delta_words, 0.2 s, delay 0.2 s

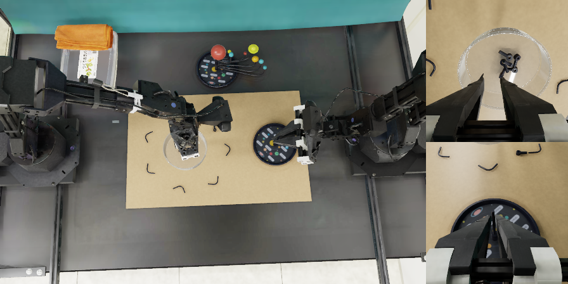R 163 1012 314, -86 51 -1, 0 1 100, 1. L -85 1002 315, 1 100 -1, 24 -1 -97, 17. Camera 1066, -1 96 29, 100 1 0

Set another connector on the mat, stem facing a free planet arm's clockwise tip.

R tipaway 0 close 1 L left 18 down 2 near 17 cw 18 open 1
